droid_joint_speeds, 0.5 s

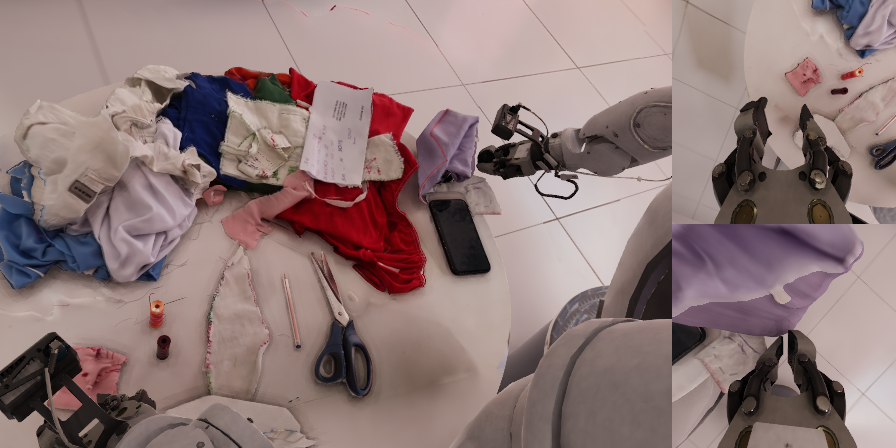R joints -16 -60 -79 -44 21 -24 -32, 453 -362 7, 49 41 -77, 64 -77 -1, 5. L joints 149 -38 -108 -124 19 35 -14, 222 463 168, 52 24 -82, 42 -91 0, 40. Camera 62 462 822, 36 -46 -81, -44 -85 28

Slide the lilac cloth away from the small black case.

[0.02, 0.00, 0.00, -0.02, 0.00, 0.00, 0.01, 0.96, 0.00, 0.00, 0.00, 0.00, 0.00, 0.00, 0.00, 0.65]
